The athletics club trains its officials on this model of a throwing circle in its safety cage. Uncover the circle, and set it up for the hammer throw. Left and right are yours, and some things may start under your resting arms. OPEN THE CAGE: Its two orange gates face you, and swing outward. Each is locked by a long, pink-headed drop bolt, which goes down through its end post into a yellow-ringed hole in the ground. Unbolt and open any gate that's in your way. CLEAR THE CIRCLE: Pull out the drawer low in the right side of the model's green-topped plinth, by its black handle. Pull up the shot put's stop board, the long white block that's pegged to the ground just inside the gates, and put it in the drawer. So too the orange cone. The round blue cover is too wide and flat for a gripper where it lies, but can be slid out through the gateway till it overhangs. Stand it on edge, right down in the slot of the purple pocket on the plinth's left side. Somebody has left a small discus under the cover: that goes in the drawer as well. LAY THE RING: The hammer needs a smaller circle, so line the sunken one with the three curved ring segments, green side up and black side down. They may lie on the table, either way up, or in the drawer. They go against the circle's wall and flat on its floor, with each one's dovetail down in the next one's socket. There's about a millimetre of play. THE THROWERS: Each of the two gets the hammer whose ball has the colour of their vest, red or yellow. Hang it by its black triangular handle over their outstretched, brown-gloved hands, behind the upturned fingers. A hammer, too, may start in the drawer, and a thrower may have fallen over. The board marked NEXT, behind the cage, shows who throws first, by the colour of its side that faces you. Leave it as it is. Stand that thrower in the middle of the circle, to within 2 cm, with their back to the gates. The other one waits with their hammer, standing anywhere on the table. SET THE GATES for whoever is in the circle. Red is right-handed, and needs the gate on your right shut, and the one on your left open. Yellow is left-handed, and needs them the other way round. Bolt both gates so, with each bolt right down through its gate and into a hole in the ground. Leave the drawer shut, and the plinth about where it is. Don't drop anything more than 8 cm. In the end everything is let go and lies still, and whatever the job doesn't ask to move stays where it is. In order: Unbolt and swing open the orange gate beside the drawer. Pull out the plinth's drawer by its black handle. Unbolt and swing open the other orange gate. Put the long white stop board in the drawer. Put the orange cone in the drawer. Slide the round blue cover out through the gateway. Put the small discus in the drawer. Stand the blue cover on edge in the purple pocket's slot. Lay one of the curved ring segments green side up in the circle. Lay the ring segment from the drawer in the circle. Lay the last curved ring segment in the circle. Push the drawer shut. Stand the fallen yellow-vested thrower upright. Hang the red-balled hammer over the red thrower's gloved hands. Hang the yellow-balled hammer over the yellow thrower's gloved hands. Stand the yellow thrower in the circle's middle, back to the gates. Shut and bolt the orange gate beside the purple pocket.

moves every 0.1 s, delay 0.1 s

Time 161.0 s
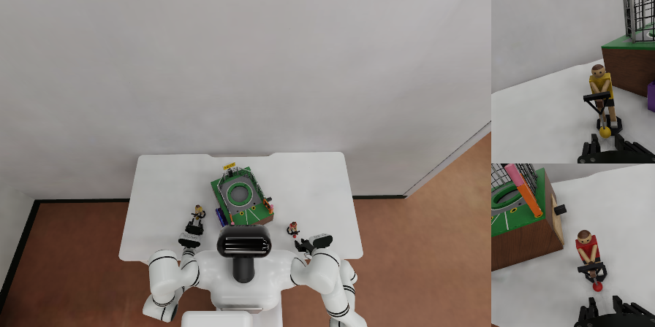C561 R558848335461576553591525532029e575761246 L429854363500545589595527487029e425773259

hold
hold
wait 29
L500495490
L500490479
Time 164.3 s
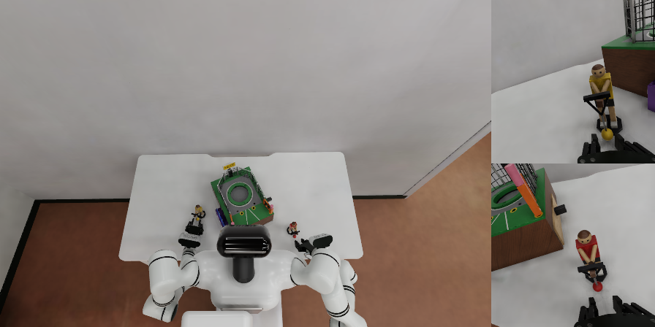C561 R558848335461576553591525532029e575761246 L429854363500545589595527487029e425772258

L500490475494500500500
L500491478489500500500
L501487487485500500519e511484473
L500486493482499500519
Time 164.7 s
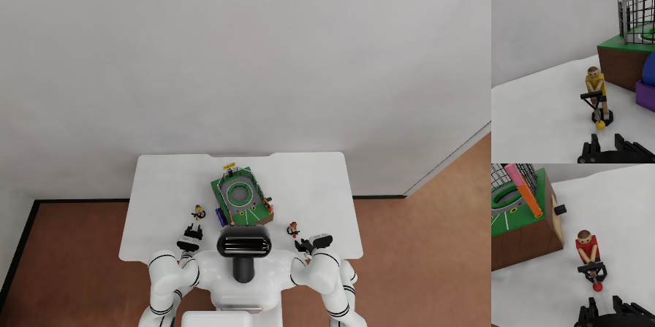C561 R558848335461576553591525532029e575761246 L430850355500552586595526484029e426767249

L502478501482499500511
L503475505481499500500
L504471512482499500500
L505469516482499500500
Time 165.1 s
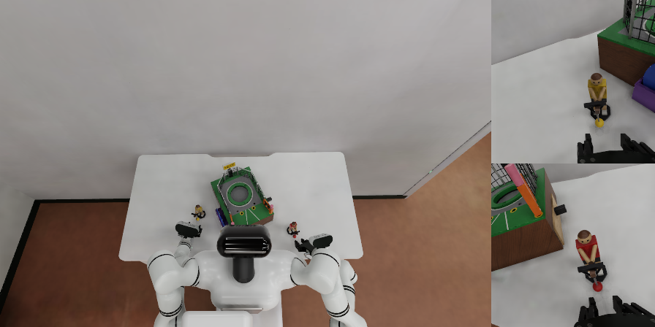C561 R558848335461576553591525532029e575761246 L429842354499576565595521477047e437768250

L506468520482501501500e470530572
L506468523482503503500
L507471525483503503500
L510474526483503501500e470491599
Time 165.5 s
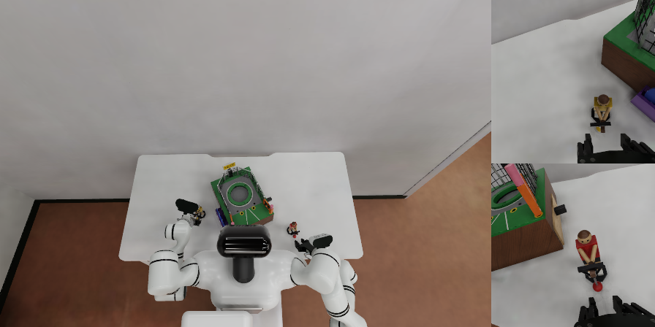C561 R558848335461576553591525532029e575761246 L430832359497590543595515474047e431778275

L509481524482502501500e470477591
L502485525482503503500
L502492515490502502500
L503498513490502501500e491477535
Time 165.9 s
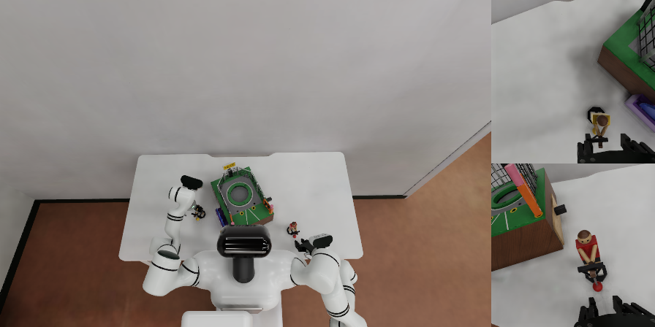C561 R558848335461576553591525532029e575761246 L432825367497599517595509469047e422771311

L503505510485501501500e492470540
L500500513490501501500
L502502508493501501500
L501506505494500501500
